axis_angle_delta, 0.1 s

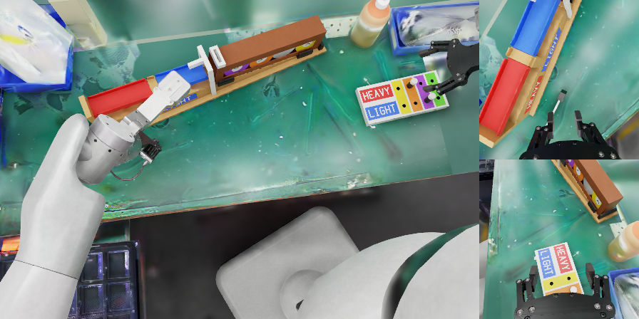R 302 -396 157, 39 66 -64, 85 -52 -1, 70. L 484 159 144, 27 -22 -94, -93 -33 -20, 30. Camera 192 124 948, 19 -12 -97, -53 -85 0

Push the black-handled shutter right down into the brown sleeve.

right position: 2.2 2.3 2.3; rotation: 0.67 -0.60 0.44 2.3; gripper: 7.1
left position: 0.5 -0.5 -1.0; rotation: 0.85 0.31 -0.43 7.0; gripper: 3.0
